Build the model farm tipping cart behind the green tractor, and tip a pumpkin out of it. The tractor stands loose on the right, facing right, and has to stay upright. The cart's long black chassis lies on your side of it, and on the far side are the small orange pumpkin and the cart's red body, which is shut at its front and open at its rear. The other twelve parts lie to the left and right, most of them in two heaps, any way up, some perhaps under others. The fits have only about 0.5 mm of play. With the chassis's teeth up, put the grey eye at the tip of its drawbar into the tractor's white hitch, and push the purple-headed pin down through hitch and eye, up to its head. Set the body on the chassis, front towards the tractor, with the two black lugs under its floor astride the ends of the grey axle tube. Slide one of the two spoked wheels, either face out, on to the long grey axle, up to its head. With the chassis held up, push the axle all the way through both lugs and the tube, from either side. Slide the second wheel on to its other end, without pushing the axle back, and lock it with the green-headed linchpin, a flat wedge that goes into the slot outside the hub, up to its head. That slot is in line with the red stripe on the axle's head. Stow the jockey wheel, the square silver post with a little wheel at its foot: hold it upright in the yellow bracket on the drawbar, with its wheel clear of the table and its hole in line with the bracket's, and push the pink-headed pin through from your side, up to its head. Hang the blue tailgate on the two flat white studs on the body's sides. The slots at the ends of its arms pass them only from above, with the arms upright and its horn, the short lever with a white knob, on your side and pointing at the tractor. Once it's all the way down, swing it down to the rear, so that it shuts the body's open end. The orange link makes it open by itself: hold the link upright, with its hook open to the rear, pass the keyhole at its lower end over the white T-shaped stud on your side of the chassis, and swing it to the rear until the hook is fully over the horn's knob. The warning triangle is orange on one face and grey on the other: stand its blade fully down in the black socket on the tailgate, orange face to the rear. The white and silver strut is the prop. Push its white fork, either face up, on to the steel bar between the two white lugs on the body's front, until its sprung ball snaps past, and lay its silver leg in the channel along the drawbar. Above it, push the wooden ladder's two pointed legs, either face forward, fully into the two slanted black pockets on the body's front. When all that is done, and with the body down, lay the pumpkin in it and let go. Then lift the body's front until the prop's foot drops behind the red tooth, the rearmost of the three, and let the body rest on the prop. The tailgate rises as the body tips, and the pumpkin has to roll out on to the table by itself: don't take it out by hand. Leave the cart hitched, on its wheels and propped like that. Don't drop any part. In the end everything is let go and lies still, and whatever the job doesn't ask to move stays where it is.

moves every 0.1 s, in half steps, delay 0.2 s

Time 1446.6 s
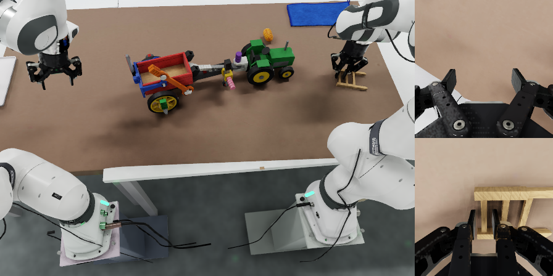C563 R634725432497598483598500481025e622592347 L382684389468594489583533544078e377592282

hold
hold
R500500498500500502474
R500500498500500502474
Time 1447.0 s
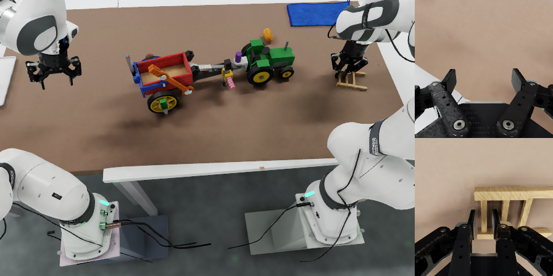C563 R634725432497598483598500481025e622592347 L382683389468594490583533544078e377593282

R500500498500500502476
R500500498500500502491
R500500498500500502492
R500500498500500502492
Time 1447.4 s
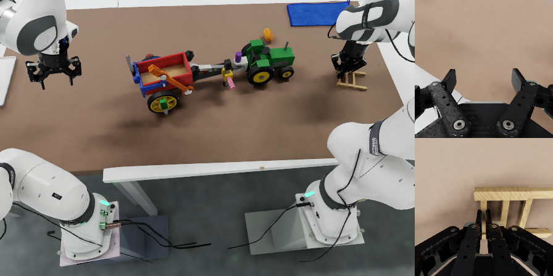C563 R634725432497598483598500481007e622592347 L382683389468594490583533544078e377593282

R500500500500500502492
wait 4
R500490500
R500482500
R500462500
